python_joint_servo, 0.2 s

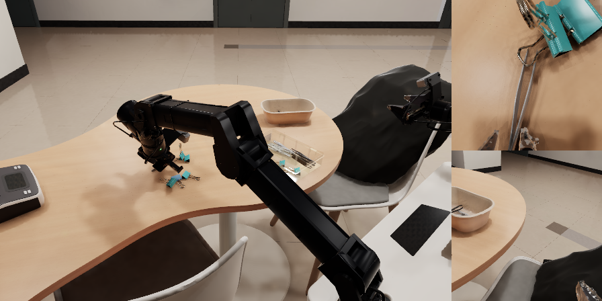R joints 7 2 0 -3 12 -2, 248 -315 132, 99 -9 -13, -8 -99 6, 88. L joints 6 152 142 -56 19 84, 600 325 15, 39 -28 -88, -91 -23 -34, 15. Camera -119 709 565, 63 -56 -53, -66 -75 0
right.servo_j([0.119, 0.040, 0.006, -0.053, 0.201, -0.039])
right.gripper.move(0.088)
left.servo_j([0.106, 2.656, 2.476, -0.982, 0.336, 1.459])
left.gripper.move(0.015)

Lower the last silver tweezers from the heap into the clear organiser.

left.servo_j([0.104, 2.658, 2.467, -0.975, 0.322, 1.455])
left.gripper.move(0.011)
